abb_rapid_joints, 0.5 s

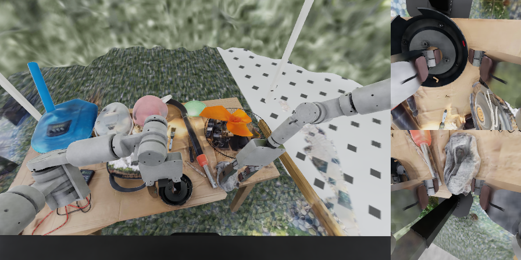R joints -1 60 130 84 -49 29 11, 411 -177 745, -6 37 -93, 14 -92 -38, 101. L joints 30 90 -12 -92 -64 106 83, 353 143 717, -7 6 -100, -14 99 7, 83. Torso joints 300. Base. Head 0 50. Camera 62 -2 1522, 64 0 -76, 0 -100 0
T_ROB_R: MoveAbsJ [-1.0,60.0,129.6,84.3,-48.6,28.7,11.4], vmax, fine, tool0;
T_ROB_R: g_MoveTo 101.0;
T_ROB_L: MoveAbsJ [29.9,90.1,-12.2,-91.9,-63.8,105.8,83.3], vmax, fine, tool0;
T_ROB_L: g_MoveTo 83.0;
Set_torso [299.7];
Set_base [0.0,0.0,0.0];
Set_head [0.1,50.0];

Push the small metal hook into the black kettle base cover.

T_ROB_R: MoveAbsJ [4.9,59.1,131.8,85.5,-47.1,35.4,11.4], vmax, fine, tool0;
T_ROB_R: g_MoveTo 100.5;
T_ROB_L: MoveAbsJ [29.7,90.2,-12.4,-91.9,-64.0,106.1,83.1], vmax, fine, tool0;
T_ROB_L: g_MoveTo 82.5;
Set_base [0.0,0.0,-0.2];
Set_head [0.1,50.1];
